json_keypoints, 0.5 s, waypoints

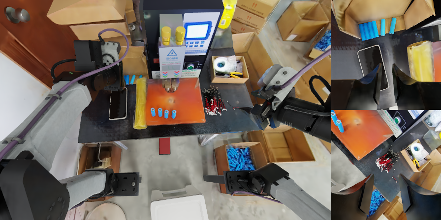R 208 -163 277, 68 52 -52, 72 -60 34, 49. L 368 234 134, 66 -18 -73, -17 -98 9, 21. Camera 28 70 642, 40 -1 -92, -2 -100 1
{"right": {"points": [126.6, -225.5, 339.7, 182.7, -142.5, 265.1, 232.9, -184.2, 288.8]}, "left": {"points": [288.8, 256.2, 221.3, 364.9, 214.4, 136.0, 371.9, 254.3, 132.3]}}

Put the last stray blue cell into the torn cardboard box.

{"done": true}
